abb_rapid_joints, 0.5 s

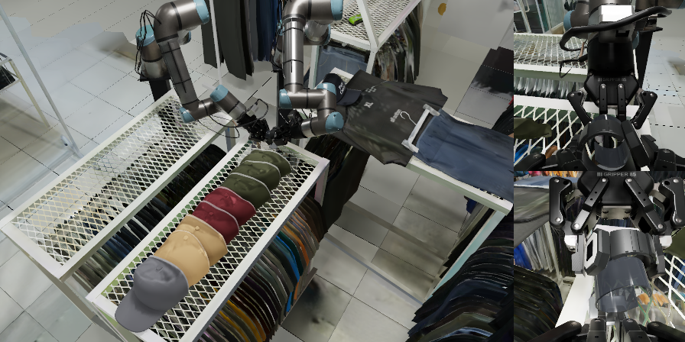R joints 114 -41 99 -195 -63 -203, 600 201 23, 41 68 -61, 86 -51 1, 14. L joints 84 -47 77 -91 -139 -51, 615 216 74, -41 -71 -57, -86 51 -1, 66. Camera 1815 83 1309, -63 3 -77, 8 100 -3
T_ROB_R: MoveAbsJ [114.3,-41.0,98.6,-194.7,-63.3,-203.1], vmax, fine, tool0;
T_ROB_R: g_MoveTo 13.6;
T_ROB_L: MoveAbsJ [83.9,-46.7,77.5,-90.6,-138.8,-51.2], vmax, fine, tool0;
T_ROB_L: g_MoveTo 65.9;

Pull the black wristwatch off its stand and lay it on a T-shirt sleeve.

T_ROB_R: MoveAbsJ [114.2,-41.1,98.7,-194.7,-63.2,-203.2], vmax, fine, tool0;
T_ROB_R: g_MoveTo 0.0;
T_ROB_L: MoveAbsJ [84.9,-45.8,75.7,-88.4,-137.9,-50.0], vmax, fine, tool0;
T_ROB_L: g_MoveTo 26.0;
